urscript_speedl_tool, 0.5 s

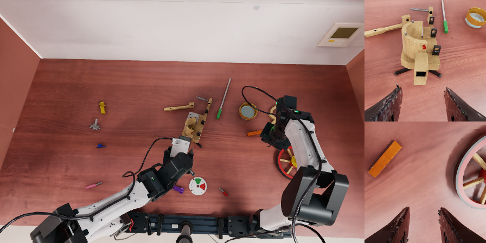R 345 835 250, 11 99 0, 82 -9 -57, 32. L 6 799 214, 33 62 71, 93 -10 -34, 45. Camera 934, -1 93 38, 100 1 0

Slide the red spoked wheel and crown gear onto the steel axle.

speedl(in_tool([0.039, 0.118, 0.033, 0.10, -0.08, 0.08]), a=5) # right
rq_move(167) # right
speedl(in_tool([-0.003, 0.005, 0.030, 0.03, -0.01, 0.07]), a=5) # left
rq_move(131) # left
